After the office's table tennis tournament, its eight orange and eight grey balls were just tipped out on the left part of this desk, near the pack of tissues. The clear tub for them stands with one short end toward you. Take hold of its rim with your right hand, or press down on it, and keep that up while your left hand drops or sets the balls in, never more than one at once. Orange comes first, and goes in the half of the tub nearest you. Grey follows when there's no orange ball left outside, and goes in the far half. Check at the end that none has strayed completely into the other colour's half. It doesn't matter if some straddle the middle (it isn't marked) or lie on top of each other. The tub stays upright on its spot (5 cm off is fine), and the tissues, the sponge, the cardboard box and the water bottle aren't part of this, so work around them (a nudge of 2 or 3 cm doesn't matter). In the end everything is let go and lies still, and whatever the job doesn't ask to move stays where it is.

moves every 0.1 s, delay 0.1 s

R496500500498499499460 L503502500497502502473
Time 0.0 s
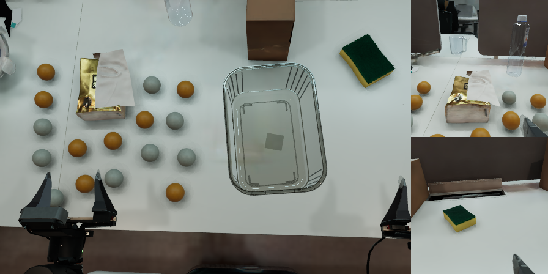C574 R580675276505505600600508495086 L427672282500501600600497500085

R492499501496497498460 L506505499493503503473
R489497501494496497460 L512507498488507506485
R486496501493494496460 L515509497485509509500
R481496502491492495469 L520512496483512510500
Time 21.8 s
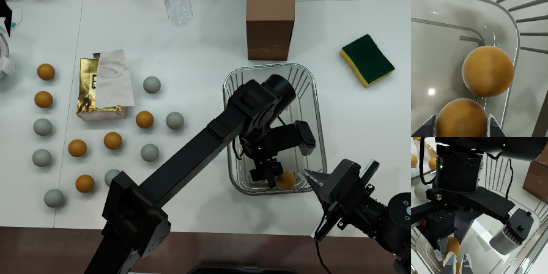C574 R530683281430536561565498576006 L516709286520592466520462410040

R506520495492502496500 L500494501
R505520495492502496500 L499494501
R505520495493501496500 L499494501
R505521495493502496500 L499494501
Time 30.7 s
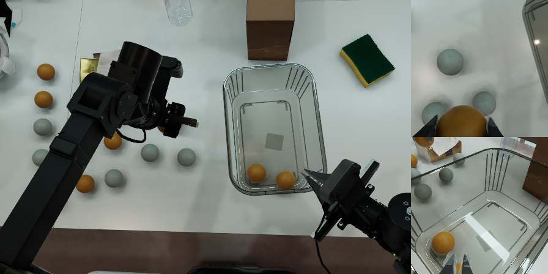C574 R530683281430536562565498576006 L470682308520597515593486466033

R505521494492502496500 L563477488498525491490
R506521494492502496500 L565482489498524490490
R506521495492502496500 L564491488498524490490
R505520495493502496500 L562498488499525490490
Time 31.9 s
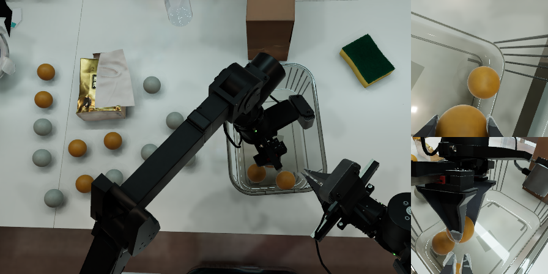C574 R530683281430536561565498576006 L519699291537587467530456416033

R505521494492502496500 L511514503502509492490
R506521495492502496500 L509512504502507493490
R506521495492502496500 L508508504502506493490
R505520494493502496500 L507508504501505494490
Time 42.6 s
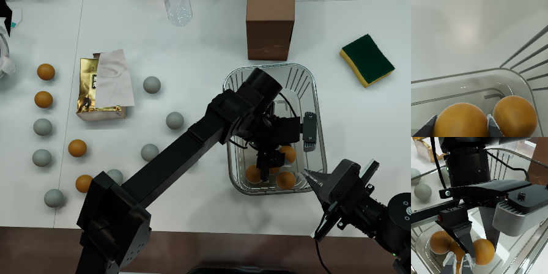C574 R530683281430536562565498576006 L528707294556580478487482402033

R505520494492502496500 L505501499500502497513
R506520495493502496500 L504499499500502497509
R506520495493502496500 L504499499
R505520495493502496500 L504499499
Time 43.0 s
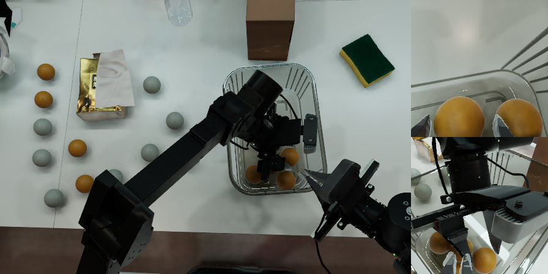C574 R530683281430536562565498576006 L528708294557579478486483403046

R505521494492501496500 L503499499
R506521495492502496500 L502499500
R505521494493501496500
R505520494493502496500
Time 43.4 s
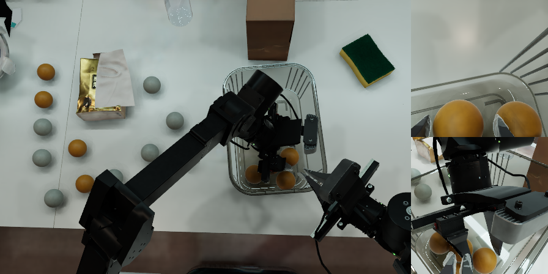C574 R530683281430536561565498576006 L529708293558578477484483403046

R505520494492502496500
R506521495492502496500
R506520495493502496500
R505520494493502496500
R505521494492502496500
R506521495492502496500
R506521495492502496500
R505521494492502496500 L496489501500498502500
R505520494492501496500 L492478502499496503500
R506520495493502496500 L482460503499492506500
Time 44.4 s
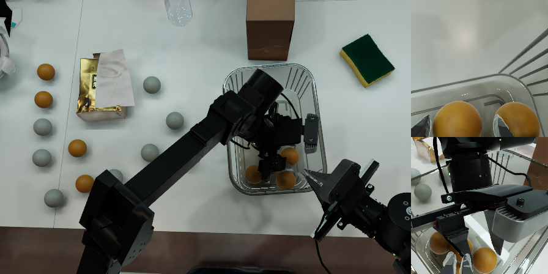C574 R530683281430536562565498576006 L529706293558578477484482403046

R505520494493501496500 L474446505499489507500
R505521494493501496500 L463442502499487509512
R505521494492501496500 L455446498498486510512
R505520494492502496500 L444459492497484512506
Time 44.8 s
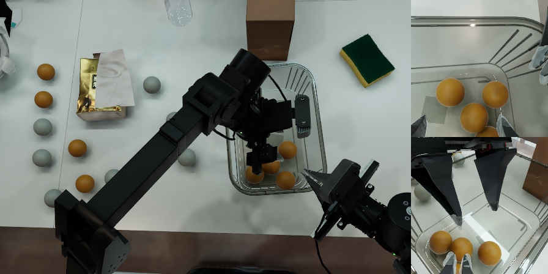C574 R530683281430536561565498576006 L520686295555582483498482402054

R505520494492502496500 L437469489497482512500
R506520495493502496500 L432484486497481512500
R506520495493502496500 L430495486498481511500
R505520495493502496500 L429505486498480511500
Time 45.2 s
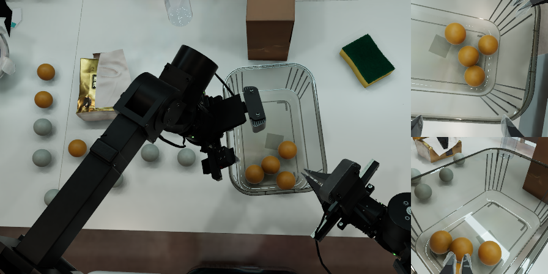C574 R530683281430536561565498576006 L496675292547588492522480404057

R505521494492502496500 L430509487499480511500
R506521495492502496500 L431513489499479511500
R506521495492502496500 L431515490500478510500
R505520495493502496500 L431517491500477510500
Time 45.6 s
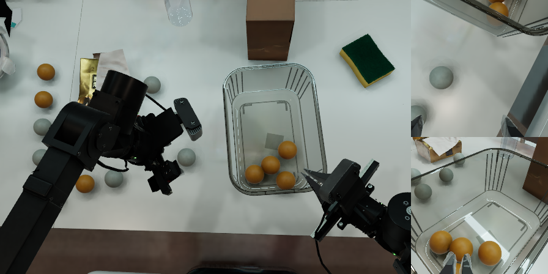C574 R530683281430536561565498576006 L469678287537593501548482414057

R505521494493502496500 L432518491501476510500
R506521495493502496500 L432521491502476509500
R506521495492502496500 L432522491502476508500
R506520494492502496500 L436523493503477508500
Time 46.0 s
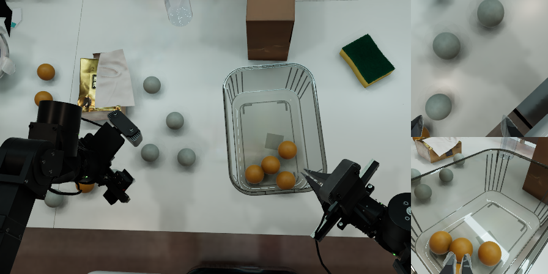C574 R530683281430536562565498576006 L443685284526596512574489434057

R505520494492502496500 L441524494503478507500
R505520495493502496500 L453522495503482506500
R505520495493502496500 L462520496503486505500
R506520495492502496500 L474517497502490504500
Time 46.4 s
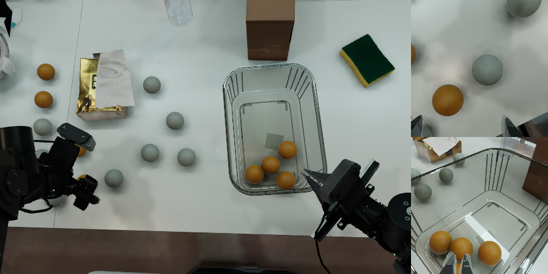C574 R530683281430536562565498576006 L423693282516596521590495456057

R506521495492502496500 L481517498502492504500
R505520495492502496500 L490510498501495503500
R505520494493502496500 L494504499500497502500
R505520494493502496500 L496501499
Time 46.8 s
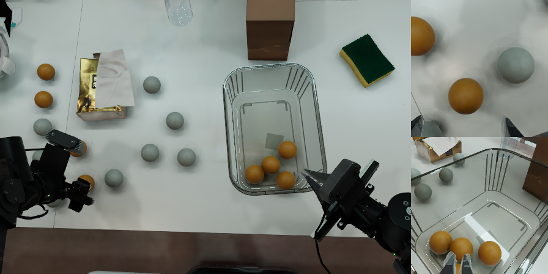C574 R530683281430536562565498576006 L418698282512596525593498463057

R506521495492502496500 L497501498
R506521495492502496500 L498501498
R505520494492502496500 L498502498
R505520494492501496500 L498501498
R506520495493502496500 L499501499
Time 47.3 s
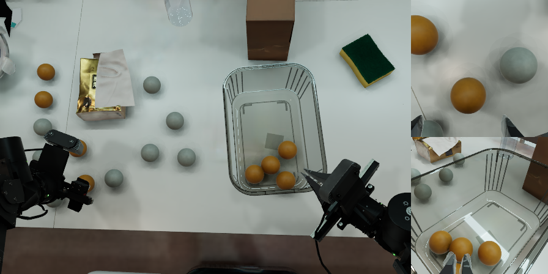C574 R530683281430536562565498576006 L417698281511596525593499464057

R505520494493501496500
R505521494493501496500
R505521494492501496500
R505521494492501496500 L500510502
R505521494492502496500 L500519503
